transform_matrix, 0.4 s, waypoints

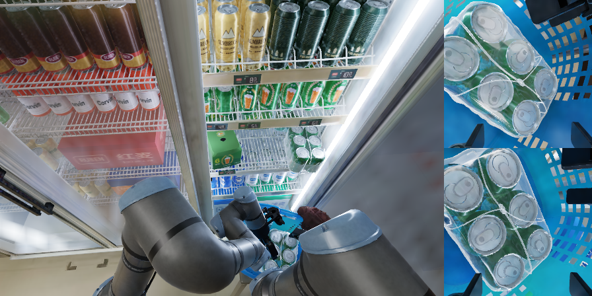R 332 -309 -121, 35 40 -84, 62 58 53, 88. L 304 -195 -125, -43 -38 -82, -77 -32 55, 87. Camera 73 2 890, 60 0 -80, -1 -100 0
right matrix: -0.704 0.616 0.354 0.332 0.709 0.579 0.402 -0.309 0.043 0.534 -0.845 -0.121; gripper: 0.088
left matrix: 0.467 -0.772 -0.432 0.304 -0.871 -0.315 -0.377 -0.195 0.155 0.552 -0.819 -0.125; gripper: 0.087

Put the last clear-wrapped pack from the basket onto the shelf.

right matrix: -0.709 0.608 0.357 0.327 0.704 0.578 0.413 -0.309 0.045 0.544 -0.838 -0.176; gripper: 0.087
left matrix: 0.450 -0.776 -0.442 0.299 -0.879 -0.299 -0.370 -0.200 0.155 0.556 -0.817 -0.175; gripper: 0.088
